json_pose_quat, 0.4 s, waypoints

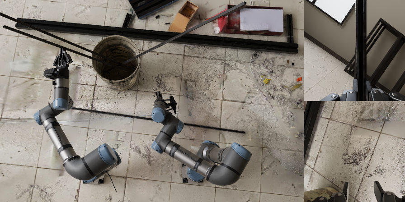R 457 -114 247, 51 -9 -86, -84 -25 -48, 44. L 651 425 589, 100 0 0, 0 -80 60, 14. Camera -4 -3 2386, 20 -2 -98, -1 -100 2
{"right": {"position": [0.457, -0.114, 0.247], "rotation": [0.127, -0.754, 0.600, -0.237], "gripper": 0.044}, "left": {"position": [0.651, 0.425, 0.589], "rotation": [0.222, 0.672, 0.222, 0.671], "gripper": 0.014}}

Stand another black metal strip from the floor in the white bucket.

{"right": {"position": [0.382, -0.092, 0.137], "rotation": [0.035, -0.687, 0.723, -0.062]}, "left": {"position": [0.651, 0.380, 0.522], "rotation": [0.201, 0.679, 0.202, 0.676], "gripper": 0.000}}
